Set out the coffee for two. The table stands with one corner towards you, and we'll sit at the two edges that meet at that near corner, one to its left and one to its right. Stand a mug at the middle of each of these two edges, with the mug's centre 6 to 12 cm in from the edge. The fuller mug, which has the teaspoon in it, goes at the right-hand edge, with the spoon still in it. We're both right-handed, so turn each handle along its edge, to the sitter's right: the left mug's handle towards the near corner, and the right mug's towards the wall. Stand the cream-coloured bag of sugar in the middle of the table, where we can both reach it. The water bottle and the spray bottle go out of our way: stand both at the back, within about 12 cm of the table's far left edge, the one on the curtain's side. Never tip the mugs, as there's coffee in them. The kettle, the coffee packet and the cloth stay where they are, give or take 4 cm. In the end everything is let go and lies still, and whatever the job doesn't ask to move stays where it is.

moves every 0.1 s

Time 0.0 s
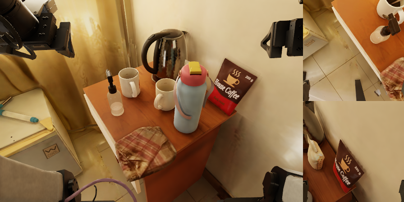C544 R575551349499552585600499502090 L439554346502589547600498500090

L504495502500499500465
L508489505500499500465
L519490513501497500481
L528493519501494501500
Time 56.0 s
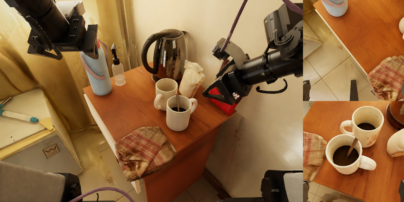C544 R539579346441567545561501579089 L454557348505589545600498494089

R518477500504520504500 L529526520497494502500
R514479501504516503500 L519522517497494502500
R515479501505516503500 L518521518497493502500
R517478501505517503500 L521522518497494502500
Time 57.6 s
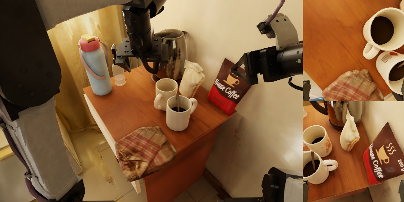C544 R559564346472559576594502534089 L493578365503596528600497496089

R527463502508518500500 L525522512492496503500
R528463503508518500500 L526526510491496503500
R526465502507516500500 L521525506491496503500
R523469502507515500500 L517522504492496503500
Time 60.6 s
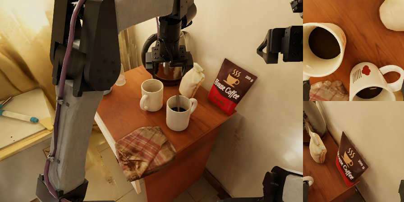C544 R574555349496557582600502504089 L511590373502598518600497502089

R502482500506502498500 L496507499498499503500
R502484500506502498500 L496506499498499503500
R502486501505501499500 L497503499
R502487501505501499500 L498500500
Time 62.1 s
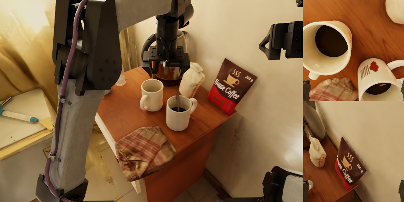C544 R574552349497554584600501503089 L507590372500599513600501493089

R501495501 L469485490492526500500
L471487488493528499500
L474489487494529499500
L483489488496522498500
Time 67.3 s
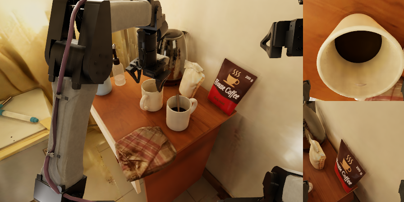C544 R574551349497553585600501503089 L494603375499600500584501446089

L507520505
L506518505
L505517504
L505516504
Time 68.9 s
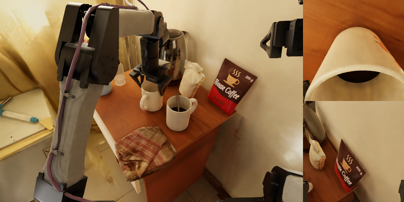C544 R574551349497553585600501503089 L496610378500600500584500446089

L502506500
L501505499
L501504498
L500503498
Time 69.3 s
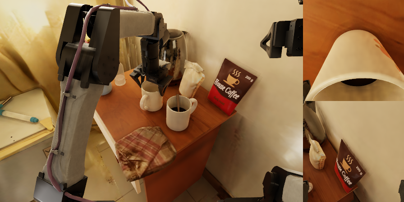C544 R574551349497553585600501503089 L496611378500600500585500447089

L500502498
L500502498
L500502498
L500502498
L500502498
L500502498
L500502498
L500502498
L500501498
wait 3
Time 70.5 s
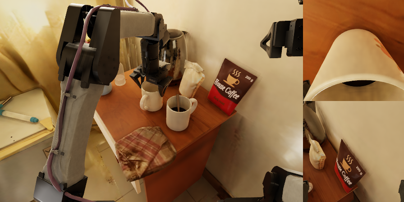C544 R574551349497553585600501503089 L496611378500600500585500447089

L501500499499501500460
L500500499499501500460
L499500500500500501460
L499500500500500501460
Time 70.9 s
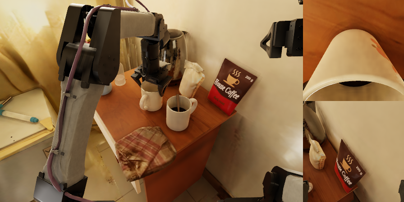C544 R574551349497553585600501503089 L496611378501600499585499447081

L499500500500500501460
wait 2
L500488501501500500490
L500476502
L495469501502495499490
L491462500504489498490
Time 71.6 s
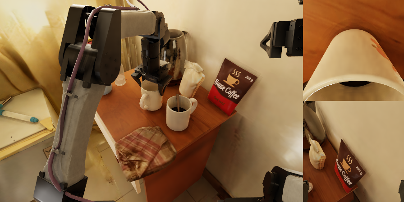C544 R574551349497553585600501503089 L496610377500600498586499448081

L484463496504482498490
L480462494505477498490
L476461493506474498490
L475461493506472498490
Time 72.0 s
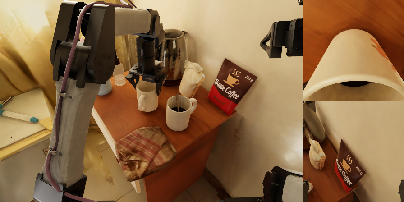C544 R574551349497553585600501503089 L491608375499600496594499466081

L477463495507472498490
L479466496506471498490
L479469496506471498490
L479470497507471498490
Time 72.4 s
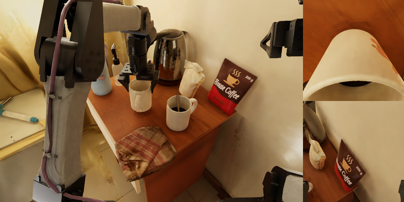C544 R574551349497553585600501503089 L485606372499600495600501493081

L478471496507471498490
L479472497508471498490
L479474499508471498490
L479476499508471498490
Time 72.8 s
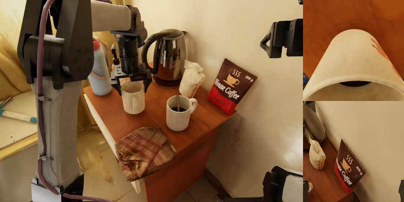C544 R574551349497553585600501503089 L479606369499600494598502521081

L479479500508473498490
L480481500508474498490
L483484501508477498490
L484486503508478499490
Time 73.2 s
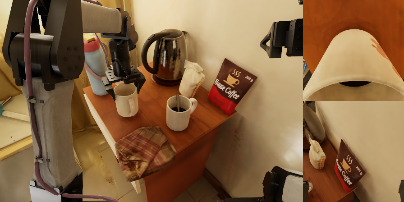C544 R574551349497553585600501503089 L473608367499600494590503544081

L489490504508485499490
L493492506508490499490
L496492506508494499490
L497490507508496499490
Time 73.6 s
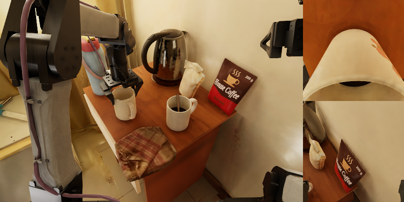C544 R574551349497553585600501503089 L471611367500600494585503552081

L497493507507497499490
L497495507506498499490
L497498507506499499490
L496501506505499499490
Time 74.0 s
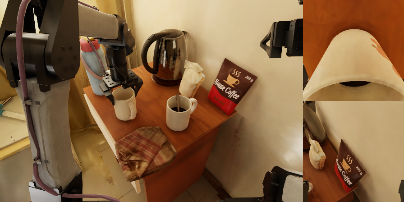C544 R574551349497553585600501503089 L471611366500600496585502553081

L496501505504499499490
L496502505503499500490
L496503505503499500490
L496503505503499500490
L496502505503499500490
L496502505503499500490
L496502505
L496502505
L496502505
L496502505
L496502505
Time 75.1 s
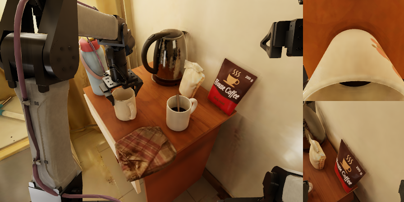C544 R574551349497553585600501503089 L471611366500600496585502553081

R500500500500500500485 L497497506504499499514
R500499500500500500485 L498492507505499499509
R500500500500500500491 L500483505505499498508
L501473502505499499500
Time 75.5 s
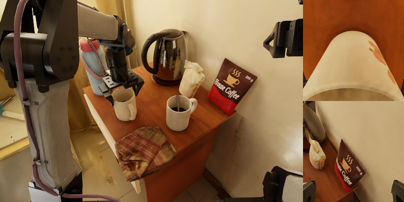C544 R574551349497553585600501503075 L471611367500600498585501553088

R494498504498499500500 L503463497505499499500
R488496509497497500500 L505453494504499499500
R479499517493494499500 L500445490507503500500
R472501524491493499500 L497444485508506502500
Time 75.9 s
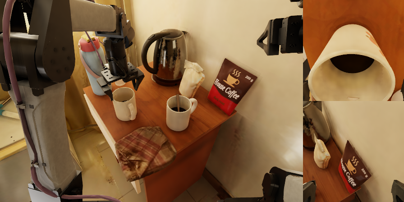C544 R570551352493555583600500509075 L472602366501600500584499554088

R474505523490494499500 L493450482508508503500
R475510522489495498500 L488453480509511505500
R476511522488495498500 L483458477509514506500
R475507523489494497500 L481461476509516507500
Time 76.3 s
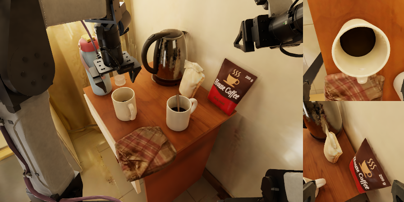C544 R560556361486566573598500519075 L470590361499600509589497546088

R475511524487493497500 L478460475510517507500
R476515522486493496500 L476459476511518507500
R478515519486493496500 L476461477511517507500
R480516517486492495500 L473461478511517507500
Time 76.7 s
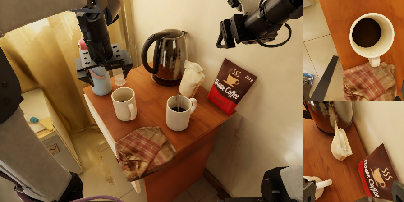C544 R553561370482576562596501527075 L465579354497598520595497531088

R482516516486492494500 L470461480512516506500
R481517516486491494500 L468461481512516506500
R486513509489492495500 L476470485509513505500
R487515508489492495500 L477470487509513505500
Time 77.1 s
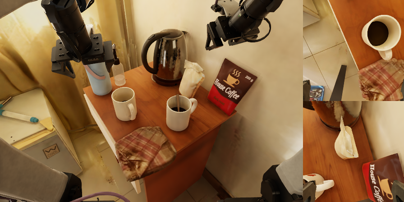C544 R548566377480584551594501534075 L456569349496595530598498520088

R487516509488491494500 L476469489509513504500
R484517513488490494500 L473465489511513503500
R483522513488489493500 L474461491512513502500
R485523509488490493500 L479462493512513502500
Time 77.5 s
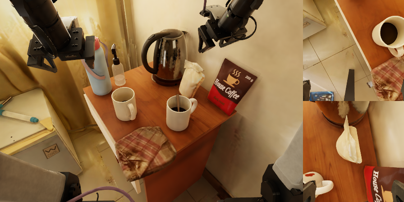C544 R544571383480589541591501542075 L447562346496593536599500513088

R487519507489491494500 L484467495511512501500
R489517505491492495500 L488474496509511501500
R492515503493493495500 L491477497508510501500
R493514500494494496500 L493478498508509501500
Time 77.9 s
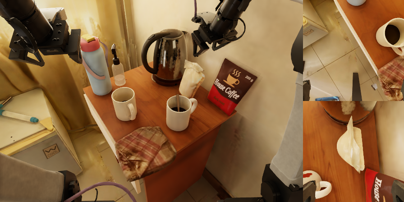C544 R541576386481592534588501548075 L441558346498592539600499506088

R493511500495495496500 L495479499508507501500
R493510500495496497500 L496481499508506500500
R494509500496497497500 L497484500507505500500
R495510500496497498500 L497486500507505500500
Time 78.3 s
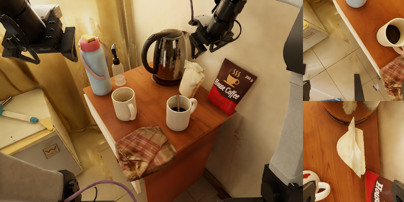C544 R540579388481593531586501550075 L440557345500591541600499503088

R495511499496497498500 L497487501507504501500
R495510499497498498500 L498488501507504501500
R495508499497498498500 L499488502507503501500
R495506499498498498500 L500488502507503501500
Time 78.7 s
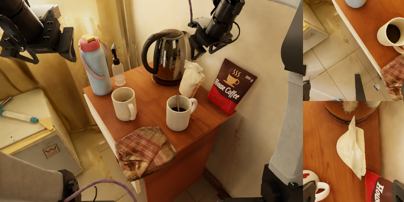C544 R540580388481593530586501551075 L439557345500591541600499502089

R495506499498498498500 L500488502507502501500
R496506499498498498500 L499488502507502501500
R496506499498499499500 L499488502507502501500
R496506499497499499500 L499488502507502501500
R496506498497499499500 L500488502507502501500
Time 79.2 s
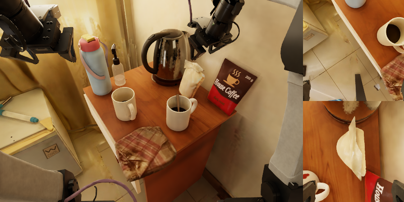C544 R540580388481593530586500551074 L439557345501591541600499501089

R496506498497499499500 L500488502507502501500
R496505498497499499500 L500488502507502501500
R496505498497499499500 L500488502507502501500
R496505498497499499500 L500488502507502501500
R496505498497499499500 L500489502506501501500
R496505498497499499500 L500492502505501501500
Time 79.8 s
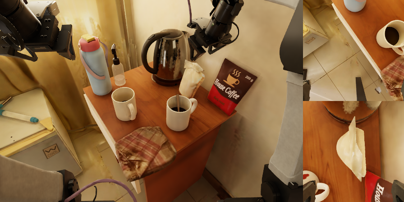C544 R539581388481594530586501551074 L439555345501589545600499500089

R497504497 L499495502
R498501497 L499497502
R500499498 L499498502
L500498501
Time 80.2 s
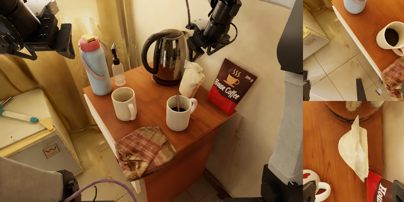C544 R539581388482594528585501552074 L439554345501589546600500499089

L500498501
L500498501
L500498501
L500498501
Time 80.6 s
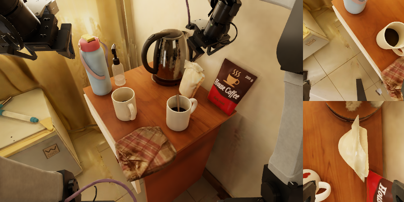C544 R539581388482594528585501552074 L439554345501589546600500499089

L500498501
L500498501
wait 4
R498509502501499500500
R497518505
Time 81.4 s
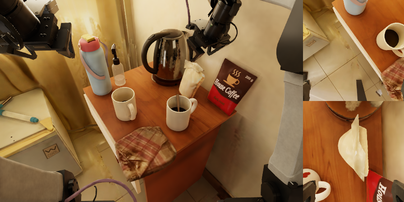C544 R539582388482594528585501552074 L439554346500589547600500499089

R495533508500498500500
R494543511
R495540512
R494536512
